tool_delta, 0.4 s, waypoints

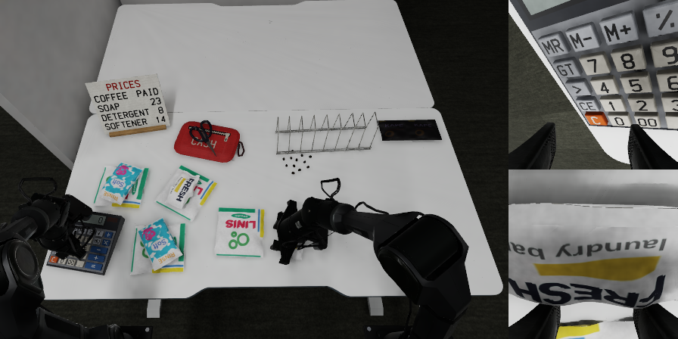R 47 845 250, -36 93 4, -18 -2 -98, 52. L -518 795 216, -42 90 -8, 81 33 -48, 51. Camera 861, -2 88 48, 100 2 0

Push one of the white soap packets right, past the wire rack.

R574498473501509498501 L500500500500500500501
